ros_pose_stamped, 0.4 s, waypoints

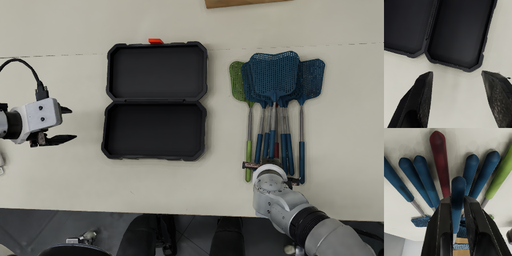R 259 -227 41, 48 -5 -88, 10 100 -1, 12. L 314 174 189, 19 -49 -85, -97 -21 -10, 48. Camera 145 -201 864, 22 17 -96, 2 -98 -17
right_pose: {position: {x: 0.2587, y: -0.2269, z: 0.0410}, orientation: {x: 0.045, y: 0.967, z: -0.016, w: 0.249}}
right_gripper: {position: 0.0117}
left_pose: {position: {x: 0.3143, y: 0.1736, z: 0.1886}, orientation: {x: 0.741, y: -0.612, z: 0.240, w: 0.133}}
left_gripper: {position: 0.0480}

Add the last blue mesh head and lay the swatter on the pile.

right_pose: {position: {x: 0.2549, y: -0.2250, z: 0.0369}, orientation: {x: 0.047, y: 0.969, z: -0.012, w: 0.241}}
right_gripper: {position: 0.0000}
left_pose: {position: {x: 0.3062, y: 0.1814, z: 0.1866}, orientation: {x: 0.752, y: -0.588, z: 0.234, w: 0.182}}
left_gripper: {position: 0.0491}
